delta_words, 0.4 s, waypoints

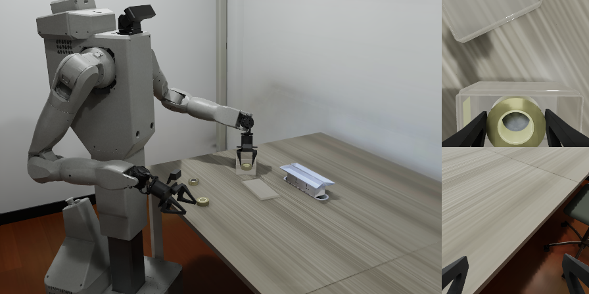R -117 762 1469, 86 39 -32, -34 -1 -94, 89. L 127 858 2100, -2 95 -33, -100 0 4, 54. Camera 901, 0 34 94, 100 0 0

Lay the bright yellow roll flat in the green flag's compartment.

R open 1 L left 1 down 9 near 1 tipaway 0 open 12
